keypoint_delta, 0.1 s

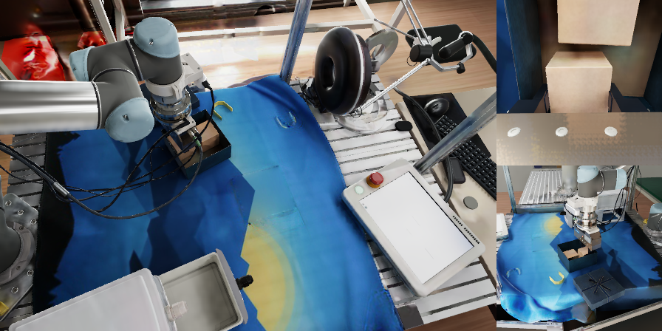R -137 763 457, 0 100 0, 59 0 -81, 55. Camera 815, 6 89 45, 100 -7 0

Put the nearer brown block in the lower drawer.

R501493500506500492493500509
